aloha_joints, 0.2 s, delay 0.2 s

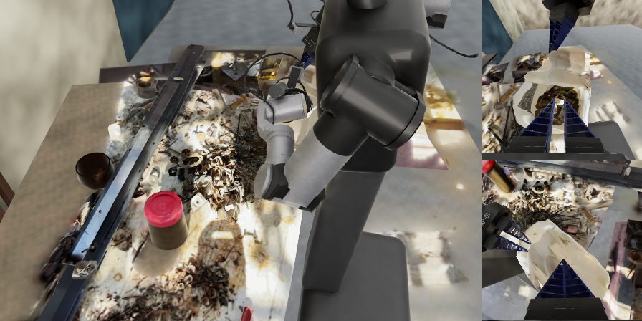R joints 52 -39 -41 -128 -94 69 -135, 141 -382 201, 45 37 -81, 42 -89 -18, 0. L joints -32 10 -68 -100 42 40 113, 131 -268 166, -11 -87 -47, -99 12 -1, 19. Camera 90 789 985, 14 -67 -73, -98 -21 0
[-0.563, 0.177, -1.191, -1.751, 0.742, 0.699, 1.974, 0.19, 0.899, -0.682, -0.721, -2.239, -1.633, 1.211, -2.359, 0.00]

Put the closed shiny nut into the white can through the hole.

[-0.609, 0.150, -1.240, -1.659, 0.767, 0.618, 1.973, 0.33, 0.900, -0.680, -0.716, -2.235, -1.630, 1.211, -2.359, 0.00]
